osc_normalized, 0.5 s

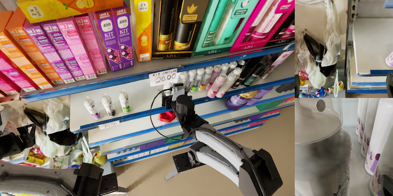R 317 -210 83, 96 -3 -27, -4 -100 -1, 81. L 190 388 253, 83 0 -56, 1 -100 1, 98. Camera -81 18 707, 53 -14 -84, -25 -97 0

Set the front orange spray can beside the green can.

[0.001, -0.012, -0.007, 0.015, 0.009, 0.523, -0.67, 0.000, 0.000, 0.000, 0.000, 0.000, 0.000, -1.00]
